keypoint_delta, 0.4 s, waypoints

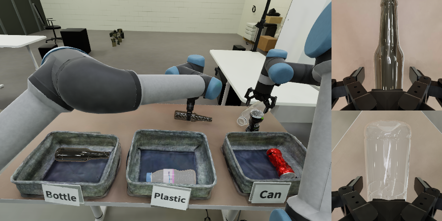R 496 488 751, 0 100 0, 65 0 -76, 85. L 137 513 719, 0 100 0, -20 0 -98, 76. Camera 552, 1 56 83, 100 -2 0

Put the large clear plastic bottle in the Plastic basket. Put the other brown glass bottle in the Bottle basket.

R498525500497501501503500494 L502510497498500504496501495
